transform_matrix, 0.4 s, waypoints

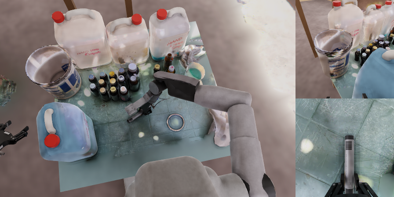R 399 31 18, -15 34 -93, 92 39 0, 19. L 363 525 290, 71 -41 -57, -50 -87 0, 70. Camera 112 55 1087, 31 -6 -95, -20 -98 0
right matrix: -0.367 0.919 -0.147 0.399 0.853 0.395 0.341 0.031 0.371 0.000 -0.929 0.018; gripper: 0.019
left matrix: 0.500 -0.498 0.709 0.363 -0.283 -0.867 -0.410 0.525 0.818 0.004 -0.575 0.290; gripper: 0.070

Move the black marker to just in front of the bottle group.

right matrix: -0.366 0.919 -0.146 0.399 0.853 0.394 0.343 0.031 0.372 0.001 -0.928 0.044; gripper: 0.000
